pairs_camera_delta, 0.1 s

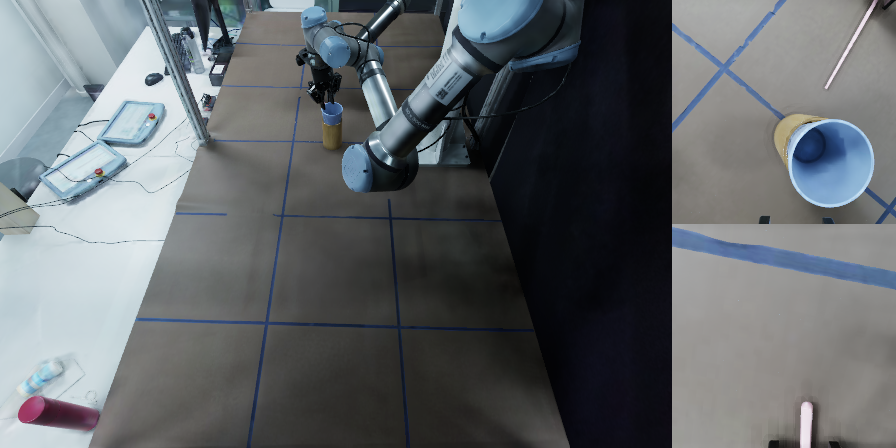R -57 -590 1645, 3 74 67, 99 -12 8, 36. L -32 -443 1268, 10 50 86, 78 -57 25, 37. Camera 1032, 0 -57 -82

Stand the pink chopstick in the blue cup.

R: position x=+1 y=+2 z=+2 rotation rx=+0.1 ry=+0.0 rz=+0.0 | L: position x=+1 y=+0 z=-9 rotation rx=+0.1 ry=-0.1 rz=+0.1 grip=-1
